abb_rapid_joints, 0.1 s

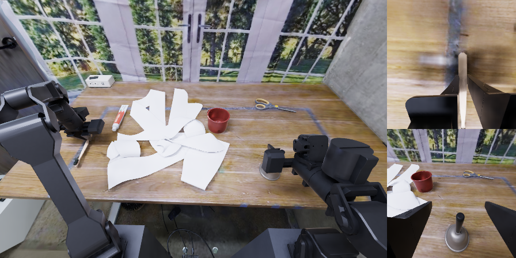R joints 3 24 17 -16 -1 0, 251 -233 150, 92 7 -39, 7 -100 -1, 86. L joints 33 129 104 -61 3 29, 380 489 22, 9 -1 -100, 8 -100 2, 10. Camera -52 28 541, 69 2 -72, 2 -100 -1
T_ROB_R: MoveAbsJ [3.3,24.0,17.0,-15.6,-0.9,0.0], vmax, fine, tool0;
T_ROB_R: g_MoveTo 86.0;
T_ROB_L: MoveAbsJ [33.5,129.4,104.3,-61.3,3.3,28.7], vmax, fine, tool0;
T_ROB_L: g_MoveTo 10.0;

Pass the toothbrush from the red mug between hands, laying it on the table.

T_ROB_R: g_MoveTo 85.8;
T_ROB_L: MoveAbsJ [33.6,129.4,104.4,-61.3,3.3,28.3], vmax, fine, tool0;
T_ROB_L: g_MoveTo 27.3;
